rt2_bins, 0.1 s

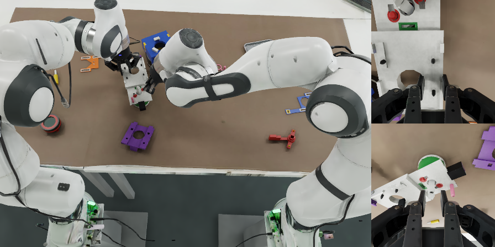R 415 150 130, 12 45 -89, -97 26 0, 26. L 522 255 70, 0 -1 -100, -27 96 -1, 30. Camera -181 9 1031, 44 0 -90, 3 -100 2

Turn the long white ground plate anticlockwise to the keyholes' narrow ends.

0 128 130 126 129 128 127 177 128 128 128 128 128 128 255
